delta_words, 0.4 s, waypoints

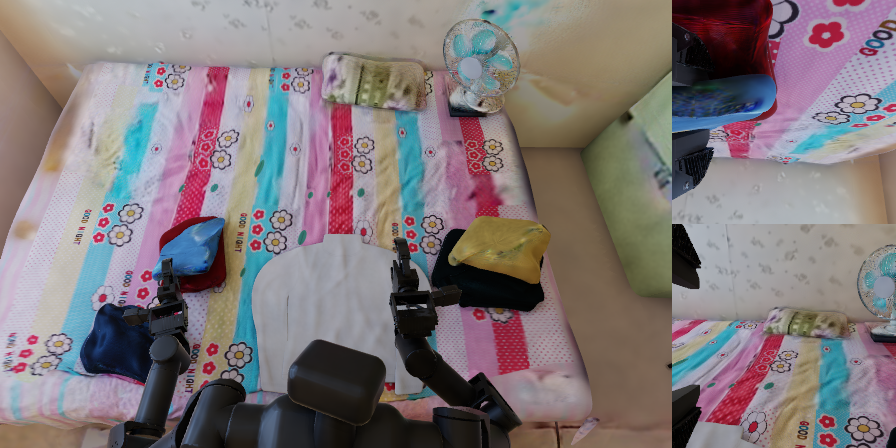R 189 1004 483, -7 34 94, 3 94 -34, 82. L -526 1230 513, -27 35 90, -7 -94 35, 36. Camera 1325, 2 87 49, 100 -2 0

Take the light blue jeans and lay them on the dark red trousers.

R right 0 open 1 L right 2 up 7 tipaway 1 open 26
